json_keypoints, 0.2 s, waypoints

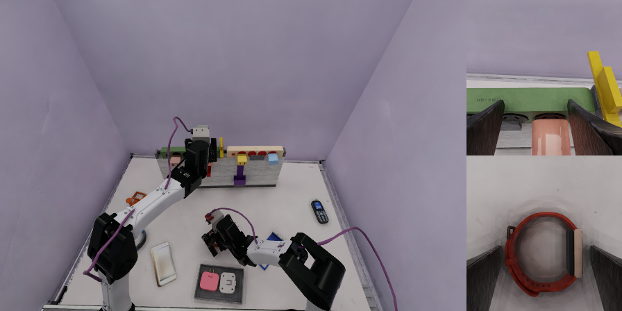R 291 23 21, 55 53 -65, 70 -71 0, 86. L 547 91 299, 98 5 -17, 5 -100 0, 64. Camera -46 -24 880, 69 -1 -72, 1 -100 3
{"right": {"points": [225.9, -40.9, 98.7, 254.2, 61.0, 21.1, 328.5, -14.8, 21.3]}, "left": {"points": [428.8, 85.0, 319.5, 549.2, 49.3, 299.5, 544.7, 133.2, 299.1]}}

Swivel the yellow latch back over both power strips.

{"right": {"points": [224.2, -57.3, 136.2, 243.4, 45.1, 56.1, 327.4, -21.2, 63.1]}, "left": {"points": [429.7, 87.0, 319.4, 549.5, 49.6, 299.4, 546.2, 133.5, 299.0]}}
